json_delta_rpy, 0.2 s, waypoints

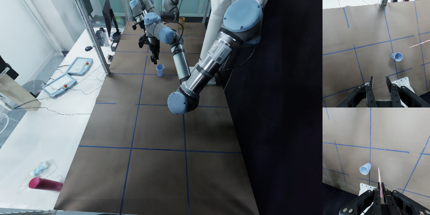R 530 -163 295, -38 20 -91, 6 -97 -24, 8. L 444 244 363, -5 -14 -99, -24 -96 15, 44. Camera 373 1119 1013, 2 -57 -82, -100 -3 -1

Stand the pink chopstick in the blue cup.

{"right": {"position": {"x": -38.6, "y": 95.1, "z": 19.0}, "rotation": {"roll": 2.4, "pitch": 3.1, "yaw": -0.4}, "grip": 0.00}, "left": {"position": {"x": 0.0, "y": 0.2, "z": -0.4}, "rotation": {"roll": 0.1, "pitch": 0.0, "yaw": 0.0}}}
